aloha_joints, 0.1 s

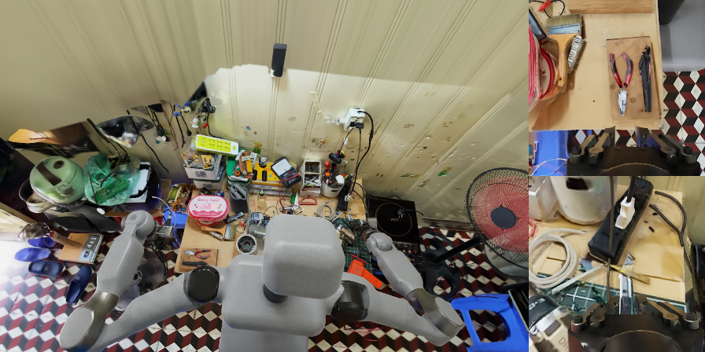R joints -83 21 18 100 63 -23 3, 435 -407 13, 60 14 -79, 22 -98 0, 19. L joints 141 -28 -97 -119 1 -1 79, 187 448 153, -1 -17 -99, -100 3 0, 26. Camera -97 41 1416, 47 2 -88, 9 -100 2
[2.457, -0.497, -1.692, -2.084, 0.011, -0.013, 1.381, 0.30, -1.445, 0.369, 0.313, 1.743, 1.094, -0.402, 0.045, 0.21]

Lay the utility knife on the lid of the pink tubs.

[2.457, -0.497, -1.692, -2.084, 0.011, -0.013, 1.381, 0.31, -1.447, 0.370, 0.314, 1.748, 1.095, -0.403, 0.051, 0.00]
